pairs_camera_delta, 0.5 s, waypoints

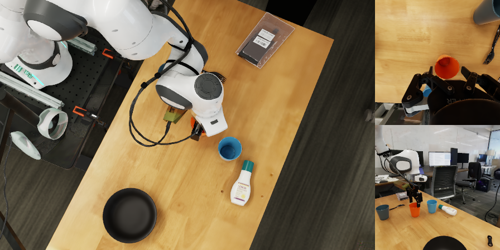R 48 -10 1381, -1 25 97, 36 -90 24, 88. Camera 1420, 0 -25 -97

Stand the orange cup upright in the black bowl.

position x=+2 y=+6 z=+20 rotation rx=+0.3 ry=+0.3 rz=-0.2 grip=-40
